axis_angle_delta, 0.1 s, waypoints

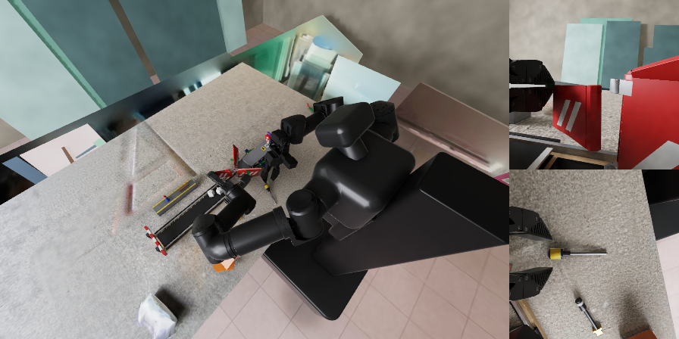R 275 64 67, -10 30 -95, 31 92 26, 43. L 506 271 86, 99 9 -9, -8 -8 -99, 3. Camera -38 468 996, 38 -36 -85, -70 -71 -1

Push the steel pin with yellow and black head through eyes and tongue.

right position: -0.2 0.9 -2.3; rotation: -0.34 0.84 0.42 0.2; gripper: 4.4
left position: 0.0 0.0 -0.1; rotation: -0.66 0.74 -0.14 0.1; gripper: 0.0
